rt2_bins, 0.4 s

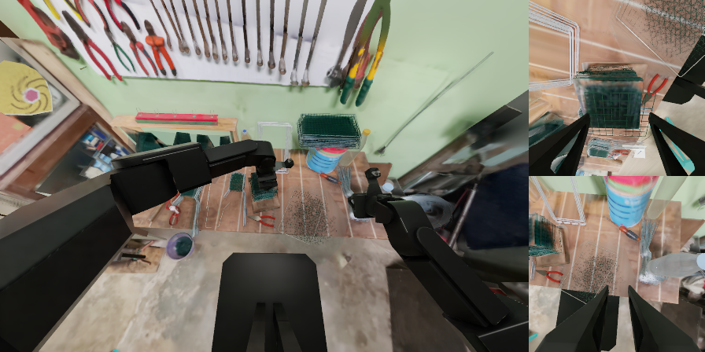R 417 -274 235, 53 4 -85, 8 -100 1, 29. L 531 29 168, 1 0 -100, -98 -22 -1, 85. Base. Camera 218 23 733, 50 1 -86, 1 -100 -1

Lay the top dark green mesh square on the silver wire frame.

0 128 128 128 128 128 128 178 131 131 130 128 127 129 47 128 128 128
